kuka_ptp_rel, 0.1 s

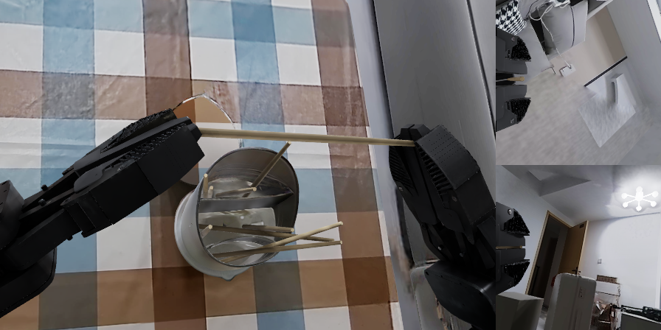R joints 8 -30 39 -97 -100 -14 38, 416 -58 349, 81 51 29, 33 1 -94, 3. L joints -7 46 -36 -81 95 12 -61, 417 135 351, 48 -83 29, -52 0 86, 14. Camera 297 206 709, 25 -31 -92, -8 -95 30

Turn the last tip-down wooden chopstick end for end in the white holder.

R: PTP_REL {A1 0.00, A2 0.03, A3 0.02, A4 0.05, A5 0.02, A6 -0.01, A7 -0.01}
R: GRIP(0.0)
L: PTP_REL {A1 0.75, A2 0.81, A3 0.18, A4 0.53, A5 -0.02, A6 -0.20, A7 -1.39}
L: GRIP(18.6)
